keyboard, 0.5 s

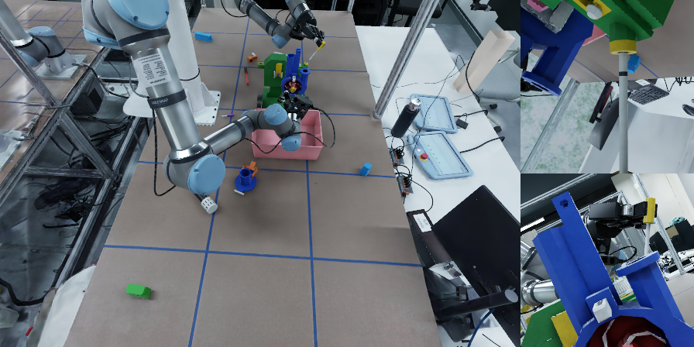R 147 792 1006, 9 -1 100, 89 44 -7, 46. L 275 664 1185, 37 25 -89, 78 43 45, 15. Camera 1012, 0 82 57, 100 0 0

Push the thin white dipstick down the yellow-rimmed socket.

R> x1 L> a14 f25 w1 x15
